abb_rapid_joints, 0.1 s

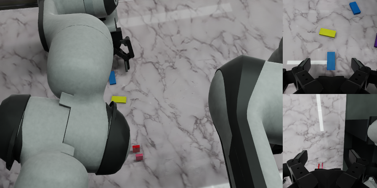R joints -28 -44 23 -154 18 109 29, 319 -224 302, -4 2 -100, -100 2 4, 85. L joints -22 66 18 -55 -24 87 128, 623 52 30, -52 -4 -86, -6 100 -1, 85. Camera 111 25 945, 42 -5 -91, -12 -99 0
T_ROB_R: MoveAbsJ [-28.0,-44.5,23.3,-154.0,18.0,108.6,28.8], vmax, fine, tool0;
T_ROB_R: g_MoveTo 84.8;
T_ROB_L: MoveAbsJ [-21.8,65.5,18.3,-54.9,-23.9,87.2,128.2], vmax, fine, tool0;
T_ROB_L: g_MoveTo 85.0;

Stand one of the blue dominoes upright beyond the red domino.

T_ROB_R: MoveAbsJ [-28.1,-45.0,23.8,-154.2,18.2,108.6,29.0], vmax, fine, tool0;
T_ROB_L: MoveAbsJ [-22.2,67.3,18.5,-52.5,-23.3,86.6,127.6], vmax, fine, tool0;
